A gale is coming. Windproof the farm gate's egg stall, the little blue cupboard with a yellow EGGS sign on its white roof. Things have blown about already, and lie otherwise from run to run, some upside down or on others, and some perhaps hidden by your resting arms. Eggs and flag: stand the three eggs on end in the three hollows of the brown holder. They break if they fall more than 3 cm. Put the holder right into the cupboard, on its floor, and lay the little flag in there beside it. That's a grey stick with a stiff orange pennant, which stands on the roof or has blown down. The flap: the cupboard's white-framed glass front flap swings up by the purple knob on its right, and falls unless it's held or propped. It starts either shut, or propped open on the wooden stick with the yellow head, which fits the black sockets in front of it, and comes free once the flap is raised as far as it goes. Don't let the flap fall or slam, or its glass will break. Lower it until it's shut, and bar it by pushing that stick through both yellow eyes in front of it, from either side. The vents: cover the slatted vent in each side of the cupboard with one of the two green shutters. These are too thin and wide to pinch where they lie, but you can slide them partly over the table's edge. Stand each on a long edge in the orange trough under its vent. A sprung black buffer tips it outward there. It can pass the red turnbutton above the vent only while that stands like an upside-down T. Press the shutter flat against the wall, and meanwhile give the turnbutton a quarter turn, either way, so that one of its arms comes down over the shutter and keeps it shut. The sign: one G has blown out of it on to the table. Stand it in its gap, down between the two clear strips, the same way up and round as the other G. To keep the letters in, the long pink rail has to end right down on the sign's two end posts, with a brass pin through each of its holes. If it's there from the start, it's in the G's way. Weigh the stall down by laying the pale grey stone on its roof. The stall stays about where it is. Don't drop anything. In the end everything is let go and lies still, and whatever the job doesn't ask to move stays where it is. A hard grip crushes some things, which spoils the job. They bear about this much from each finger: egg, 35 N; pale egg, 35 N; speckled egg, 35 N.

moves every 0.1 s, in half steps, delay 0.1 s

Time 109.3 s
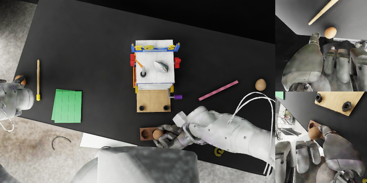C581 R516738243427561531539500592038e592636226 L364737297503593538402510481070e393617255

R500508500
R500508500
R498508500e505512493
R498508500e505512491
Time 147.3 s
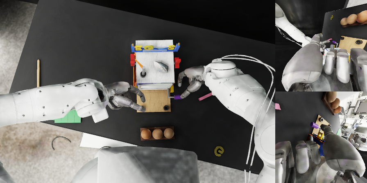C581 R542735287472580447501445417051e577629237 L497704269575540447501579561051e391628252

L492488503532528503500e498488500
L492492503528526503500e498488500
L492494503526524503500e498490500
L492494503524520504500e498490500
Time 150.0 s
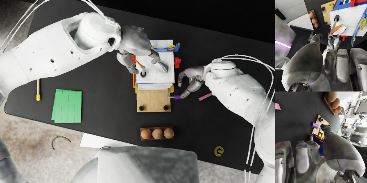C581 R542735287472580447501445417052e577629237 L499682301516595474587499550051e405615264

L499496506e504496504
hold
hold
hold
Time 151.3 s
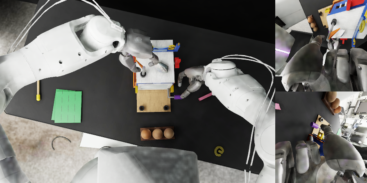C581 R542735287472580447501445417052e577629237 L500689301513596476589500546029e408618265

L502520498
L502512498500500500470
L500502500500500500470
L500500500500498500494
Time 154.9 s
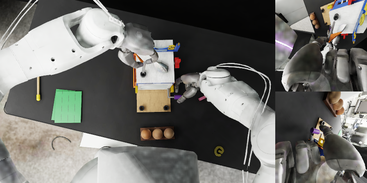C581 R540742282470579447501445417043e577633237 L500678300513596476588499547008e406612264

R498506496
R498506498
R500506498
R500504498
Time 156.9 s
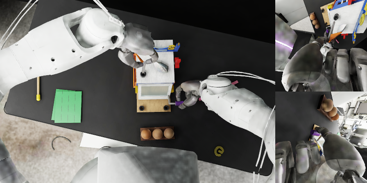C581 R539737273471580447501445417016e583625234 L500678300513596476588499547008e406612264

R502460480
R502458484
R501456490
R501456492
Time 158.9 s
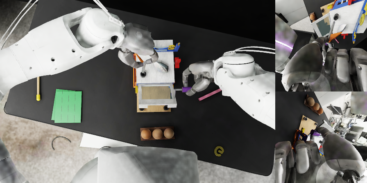C581 R539700282471580447501445416016e585602228 L500678300513596476588499547008e406612264

R499496514
R499498512
R499498512
R499498510
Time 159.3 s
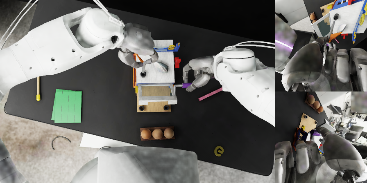C581 R539699286471580447501445416016e583603229 L500678300513596476588499547008e406612264

R499498506
R499498506
R499500508
R499500508
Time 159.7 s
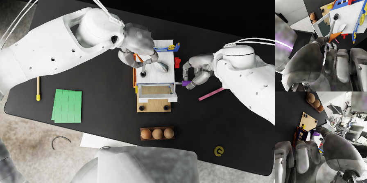C581 R539699287471580447501445416016e582603230 L500678300513596476588499547008e406612264

R499500506
R498500504
R498500504
R499500506
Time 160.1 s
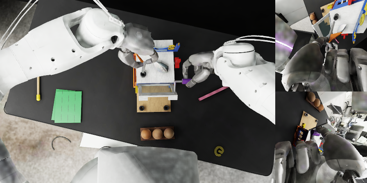C581 R539699289471580447501445416016e581604231 L500678300513596476588499547008e406612264

R499500506
R498500504
R498500504
R499500506
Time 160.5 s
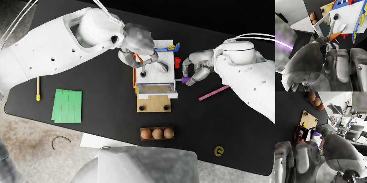C581 R539698291471580447501445416016e581605232 L500678300513596476588499547008e406612264

R499500506
R498500504
hold
hold
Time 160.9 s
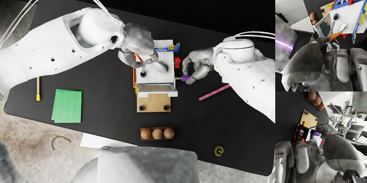C581 R539698292471580447501445416016e580605232 L500678300513596476588499547008e406612264

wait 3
L491514495494494503495e496504498
L464550482479480510495e485514491
L429594457460464520495e470526483
L398624428443450530495e457534474
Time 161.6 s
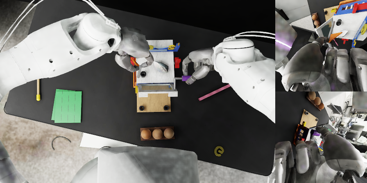C581 R539698292471580447501445417016e580605232 L495686297511593466582510556008e404614263

L375636394434446539495e450536467
L364628365428448544495e448534461
L366606349428454546495e452528459
L384576349436466541495e458522462
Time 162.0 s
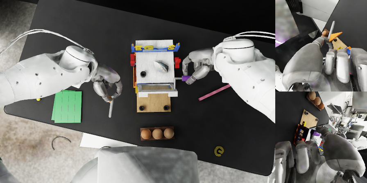C581 R539698292471580447501445417016e580605232 L468713272508568427546563563008e394621256

L411544372449476531495e468514467
L448520423470486519495e480506480
L481506472489496507495e493504493
L495500494
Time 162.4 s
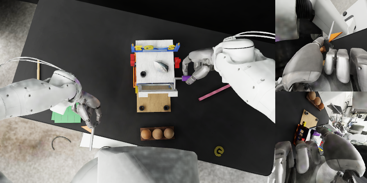C581 R539698292471580447501445417016e580605232 L452722250509544411522587545008e388624250

hold
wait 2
L502500500e500502500
L510500501500496498495e500502500
L518500502498490496495e502504500
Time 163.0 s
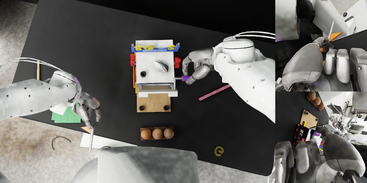C581 R539698292471580447501445417016e580605232 L452722249510543410522587544007e388625250

L527498505497486494495e502508500
L535496508497484492495e502510500
L543496510495480490495e504512502
L549496511495476490495e504514502
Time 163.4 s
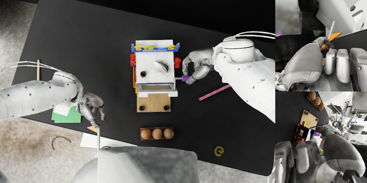C581 R539698292471580447501445417016e580605232 L459721251522540411522587544007e388626250

L554494515493472491495e504516500
L556492518491468489495e504518500
L557492524489464489495e504520500
L557492528487462491495e504522498
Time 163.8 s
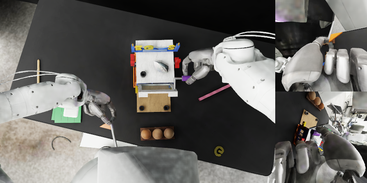C581 R539698292471580447501445417016e580605232 L471719255546532417518588544007e389630250

L556494533485460491495e504522498
L552496537483456492495e504524496
L548496539479454494495e503524494
L542500540476452496495e503526494
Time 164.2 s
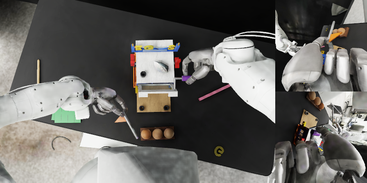C581 R539698292471580447501445417016e580605232 L483718263572519433511592537007e390635249

L537504543474452497495e503528492
L531508543470450497495e505528491
L524514540466450499495e505528489
L516520537462452500495e503530488
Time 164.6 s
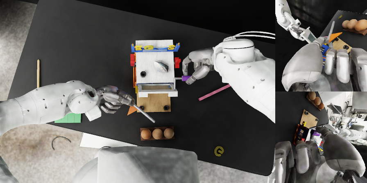C581 R539698292471580447501445417016e580605232 L490718273593505463502598518007e391640247

L509524531458452500495e503530486
L504528524454454501495e502528484
L500532518452456501495e502528484
L497536508450456501495e502528482
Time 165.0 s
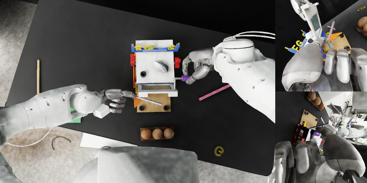C581 R539698292471580447501445417016e580605232 L492724280600499499501599485007e391647244

L496538498446458502495e502528480
L495538490444462500495e502528478
L494536484443464498495e502526478
L496534476443466496495e502524478
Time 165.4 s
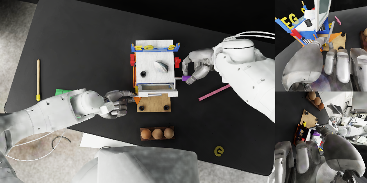C581 R539698292471580447501445417016e580605232 L491730280596505527509587452007e392652241

L497530470443470494495e502524476
L499524466443472494495e502522476
L502518464443474492495e502520476
L504514463447476489495e502520476
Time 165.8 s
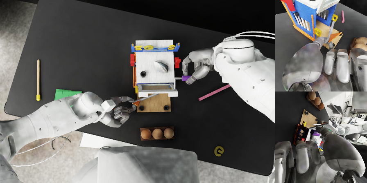C581 R539698292471580447501445417016e580605232 L490737274587519546530554421007e392657235

L506508465449478489495e502518478
L507502467450480487495e502516478
L507498469454482487495e500514478
L507496471459484488495e500514480
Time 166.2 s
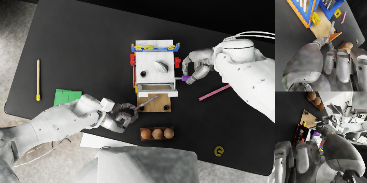C581 R539698292471580447501445417016e580605232 L492738267581530550547518414007e392661230

L508492477465486488495e500512482
L506492481469486487495e500510484
L506492483471488487495e500508484
L505490487477492490495e501508488
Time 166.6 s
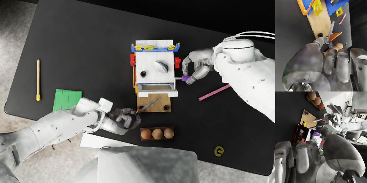C581 R539698292471580447501445417016e580605232 L493737262579536550557490418007e392663226

L503490492483492492495e499504490
L503494494487494493495e499504492
L502496496492498497495e502504496
L502498500e500502498
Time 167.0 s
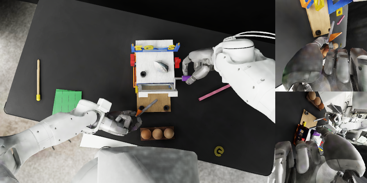C581 R539698292471580447501445417016e580605232 L494735261578538550560478423007e392664225

hold
hold
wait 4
L505506506500484500495
L509512511502468498495
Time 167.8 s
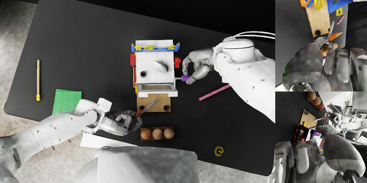C581 R539698292471580447501445417016e580605232 L494735261577538551562477425007e392665224

L512512515502468498495
L512510519500470500495
L509508513500480500495
L509508513500484498495
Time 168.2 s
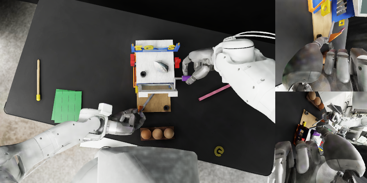C581 R539698292471580447501445417016e580605232 L496737265564537567577477440007e394668218

L510508523500478500495
L512508523500476500495
L507504511500486500495
L507504511500490500495
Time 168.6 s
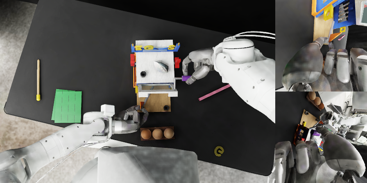C581 R539698292471580447501445417016e580605232 L498739269553537576585477452007e397672215

L508506523500484500495
L511508525500482500495
L510506521500484500495
L510506521500484500495
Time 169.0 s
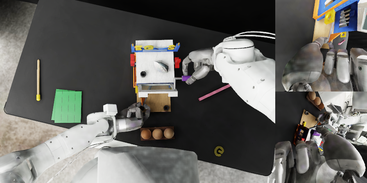C581 R539698292471580447501445417016e580605232 L500740273545537581589477461007e400674214

L510506523500484500495
L511506525500484498495
L509506525500484498495
L508504521500488500495
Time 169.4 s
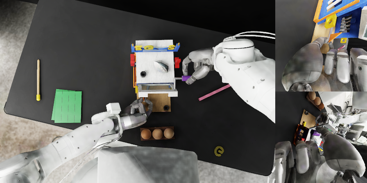C581 R539698292471580447501445417016e580605232 L502742278534537586593476473007e405678213

L508504521500490500495
L509506525500488500495
L511506525500486500495
L511504525500486500495
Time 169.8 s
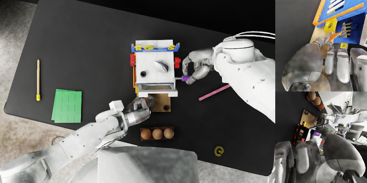C581 R539698292471580447501445417016e580605232 L504743283526538589595476482007e410680213

L511504525498488500495
L508504519500490500495
L508506519500490500495
L508506523500490500495
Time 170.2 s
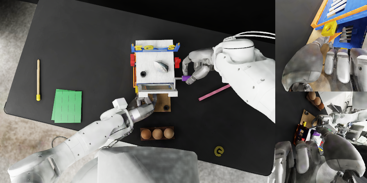C581 R539698292471580447501445417016e580605232 L505745287519538590597476490007e414682213

L509506525500490500495
L509506525500490500495
L511506525500488498495
L509506525500488498495
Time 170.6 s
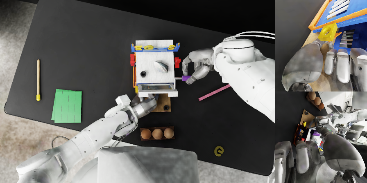C581 R539698292471580447501445417016e580605232 L507747293511539592597477498007e420683214

L505502514
L502500504
L500500502500500500517
L500500500500500500517
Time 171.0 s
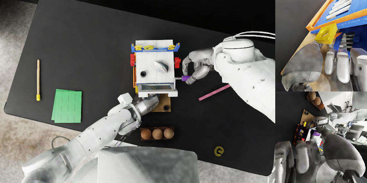C581 R539698292471580447501445417016e580605232 L508747296508539592597476502008e424684215

L500500500500500500510
hold
hold
hold
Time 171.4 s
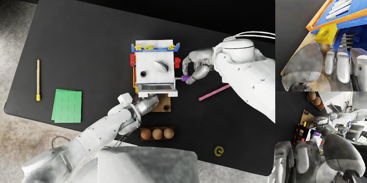C581 R539698292471580447501445417016e580605232 L508747296508539592597476502019e424684215

hold
L497494490500506500500
L492490479500510500500
L489492475500510502500
L491490475500510502500
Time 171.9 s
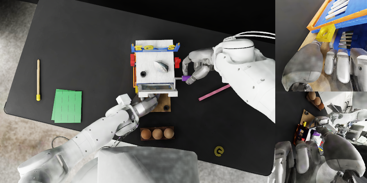C581 R539698292471580447501445417016e580605232 L507746293512539591597476498019e420683214

L492490477500510500500
L492492479500508500500
L492492479502508500500
L492492479502510500500
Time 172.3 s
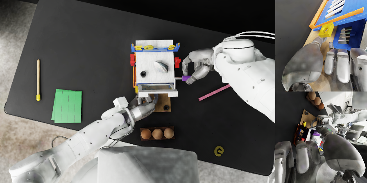C581 R539698292471580447501445417016e580605232 L506743288518538591597476491019e415682213

L492492481500510500500
L494494482500510500500
L494496484500508500500
L495494486500506500500
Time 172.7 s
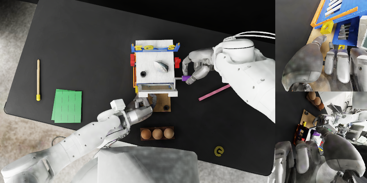C581 R539698292471580447501445417016e580605232 L504742284525538589596476484019e410680213

L495494486500506500500
L497498490
L497498492500504502500
L497496490500506500500
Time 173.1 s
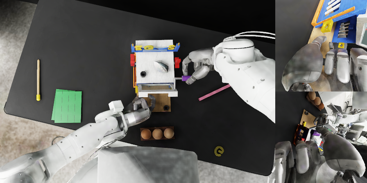C581 R539698292471580447501445417016e580605232 L503740282528538588595476480019e408679212

L497498490500506500500
L497496490
L497496492500504500500
L497498492
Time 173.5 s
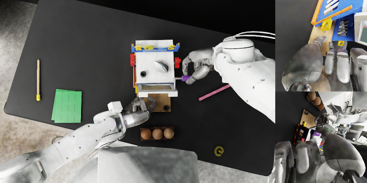C581 R539698292471580447501445417016e580605232 L503740280531538587594476477019e406678212

L497498494500504500500
L497498494
L499496494500504500500
L499498494
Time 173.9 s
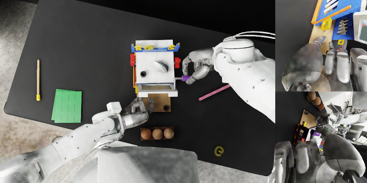C581 R539698292471580447501445417016e580605232 L502739279533538587594476475019e404677212

L497498494500504500500
L497498494
L497498494502502500500
L499498494502504500500
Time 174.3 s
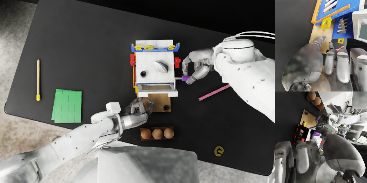C581 R539698292471580447501445417016e580605232 L502738278535537586593476472019e403676213

L497498494
L497496494500504500500
L500498496
hold
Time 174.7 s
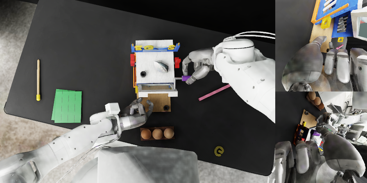C581 R539698292471580447501445417016e580605232 L501738277537537585592476470019e402676213

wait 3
L509494493504508500500e497496508
L528476475514532499500e489484533
L535464450522560500500e478468563
L519470428523578506500e472450579
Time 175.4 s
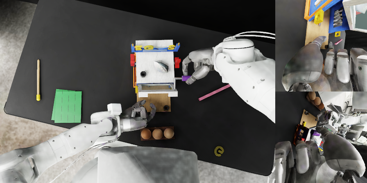C581 R539698292471580447501445417016e580605232 L505736273547533582588477458019e401674216

L483486415519584512500e468436584
L441504418512578521500e467428574
L411516433505566526500e468428560
L411518455500548524500e476440541
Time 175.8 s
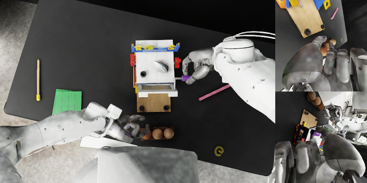C581 R539698292471580447501445417016e580605232 L502733254585531543547492412019e394662233

L437510478500526516500e484462522
L475502494501508506500e493484507
hold
hold
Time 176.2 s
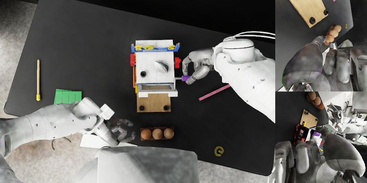C581 R539698292471580447501445417016e580605232 L489735247588541523527496404019e391653239

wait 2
L513506493498508504500e516504514
L538520474499524512500e547506547
L547528465504536520500e572500571
L532520479506530518500e560492558
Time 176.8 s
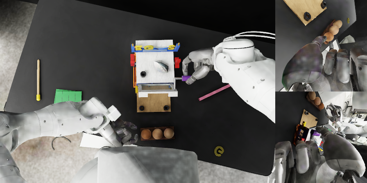C581 R539698292471580447501445417016e580605232 L493739243587548512515497401019e396653244

L516506496505512508500e527496525
L504502502
hold
hold
